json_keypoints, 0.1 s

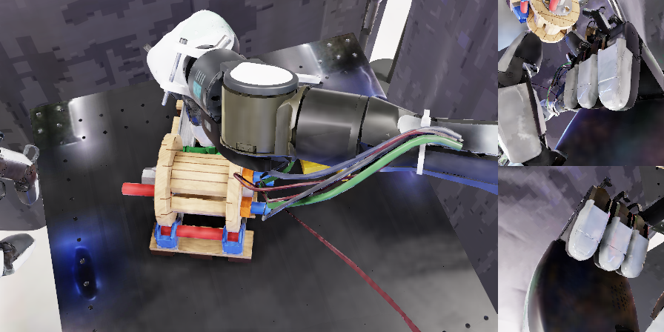R 561 11 113, -4 26 -96, -99 -14 0, 24, tips 33 95 71, 33 45 76, 25 75 6, 39 75 -6, 52 74 -22. L 455 212 182, 1 -64 -76, 91 -32 28, 27, tips 23 -95 69, 22 -41 71, 23 -72 9, 39 -70 -3, 56 -67 -12. Camera 171 74 698, 47 -14 -87, -29 -96 0
{"right": {"points": [565.3, -20.3, 228.7, 582.6, 14.3, 113.0, 539.0, 8.0, 112.9], "thumb": [32.7, 95.1, 70.8], "index": [33.3, 45.3, 75.9], "middle": [24.6, 74.8, 6.1], "ring": [39.4, 75.1, -6.1], "little": [52.2, 74.2, -22.3]}, "left": {"points": [453.8, 289.0, 273.8, 475.9, 204.2, 188.5, 433.5, 219.1, 175.5], "thumb": [22.7, -94.7, 69.1], "index": [22.1, -41.0, 71.0], "middle": [22.7, -72.2, 8.7], "ring": [39.3, -70.5, -3.2], "little": [55.8, -67.1, -12.1]}}

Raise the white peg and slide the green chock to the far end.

{"right": {"points": [565.7, -23.9, 226.9, 585.6, 10.1, 110.9, 536.0, 3.4, 111.2], "thumb": [32.7, 94.5, 70.7], "index": [33.3, 45.8, 75.7], "middle": [24.6, 74.8, 6.2], "little": [52.2, 74.2, -22.4]}, "left": {"points": [454.1, 289.0, 273.6, 478.6, 203.2, 189.2, 431.1, 220.0, 174.6], "thumb": [22.7, -94.1, 69.0], "index": [22.2, -41.8, 70.7], "middle": [22.8, -72.2, 8.8]}}
